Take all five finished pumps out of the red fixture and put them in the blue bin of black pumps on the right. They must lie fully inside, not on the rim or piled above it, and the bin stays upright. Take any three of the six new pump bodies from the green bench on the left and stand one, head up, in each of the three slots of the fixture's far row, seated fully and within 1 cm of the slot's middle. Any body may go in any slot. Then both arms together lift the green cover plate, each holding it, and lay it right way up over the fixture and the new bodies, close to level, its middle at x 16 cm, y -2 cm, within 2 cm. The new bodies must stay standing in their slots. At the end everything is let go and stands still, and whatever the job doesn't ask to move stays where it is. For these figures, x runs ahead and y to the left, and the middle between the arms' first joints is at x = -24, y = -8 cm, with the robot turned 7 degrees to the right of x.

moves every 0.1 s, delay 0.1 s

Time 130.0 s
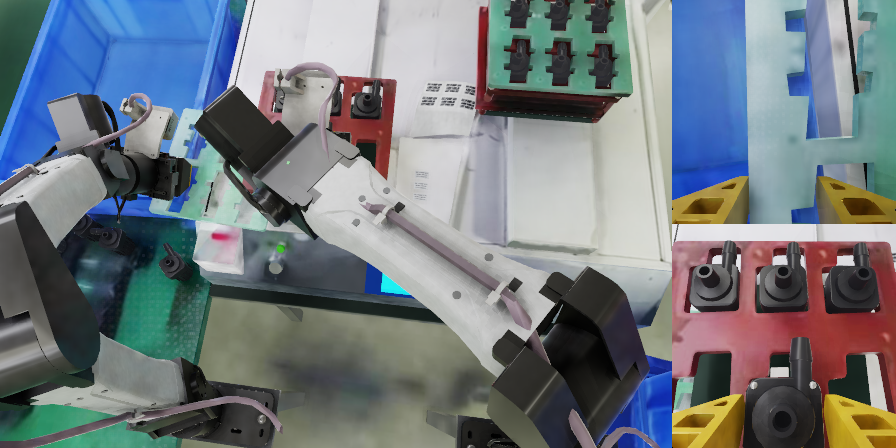C570 R483638324510574566599498487040 L419675332510588546598500478032

R502431488510502506490 L471486478504489506490
R506435478510503506490 L473486476504487504490
R510436473510503507490 L475487476504487503490
R523439480511506508490 L477487477504486503490
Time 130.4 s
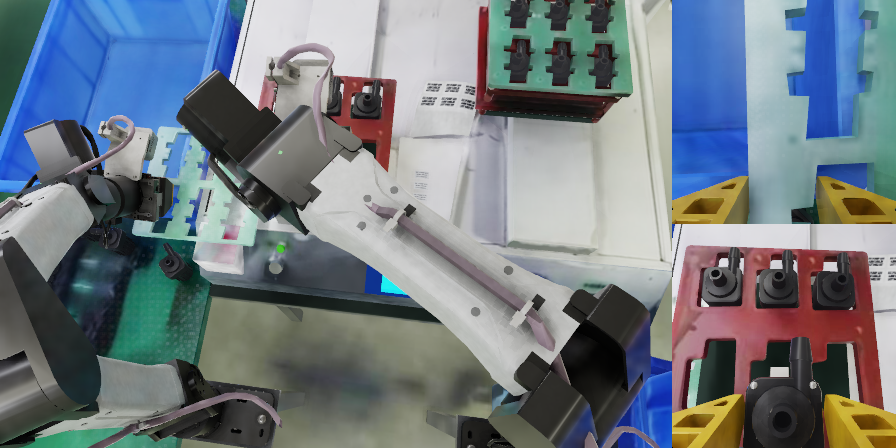C570 R483631319511577563599495489040 L411675323501589546599505488032

R536447488512508508490 L480488479504485503490
R547460490510510505490 L481488479504484502490
R553471492507511503490 L483489480504484502490
R555474495507511502490 L485489481504483502490
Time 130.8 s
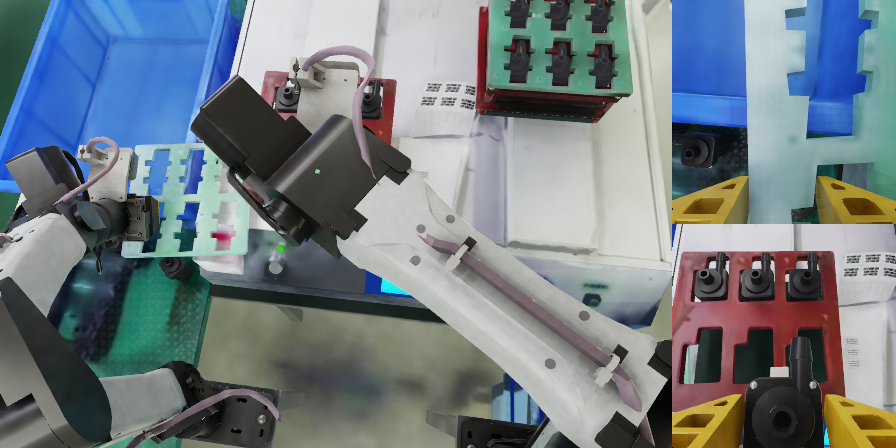C570 R491623313511576564599498486040 L406674314494589546600506501032

R554472494507510503490 L487489481504483503490
R553470493508509503490 L488489483504483503490
R552470492507508503490 L489489485503483503490
R552473492507508502490 L489489487503484502490
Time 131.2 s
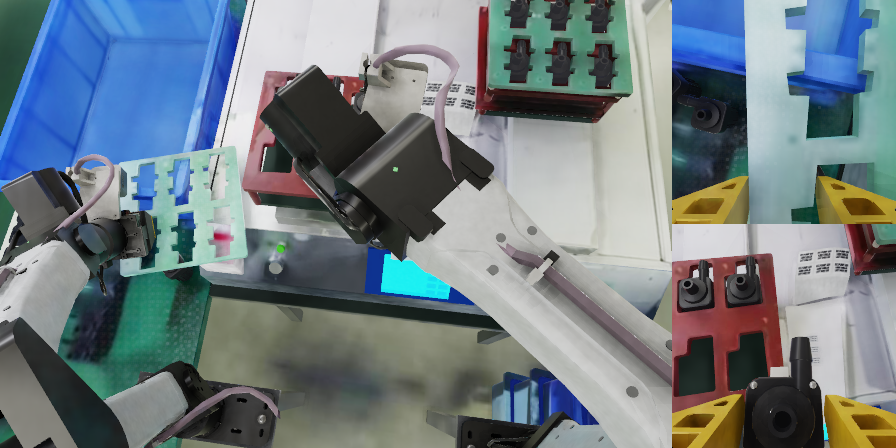C570 R506622312517577562597498476040 L405674307487588545599507515032

R551475492506507502490 L490489489503485502490
R551476491506507501490 L491489490503486502490
R550476490506506501490 L491489492503488503490
R549477490506506501490 L490489495503489503490
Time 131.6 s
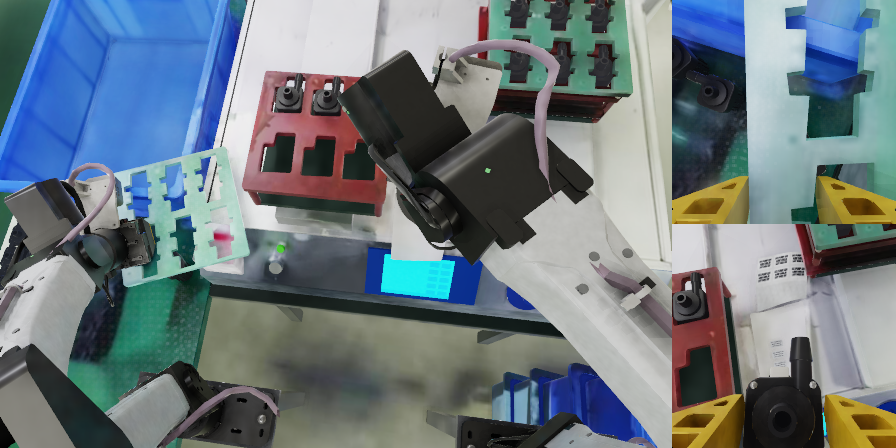C570 R522620311521577560595500468040 L405675303483589543597506524032

R549478489505506500490 L489488497503490504490
R548479490505505500490 L488488498503491504490
R548479489505505499490 L488488499503492505490
R547480489505505499490 L488488499503493505490
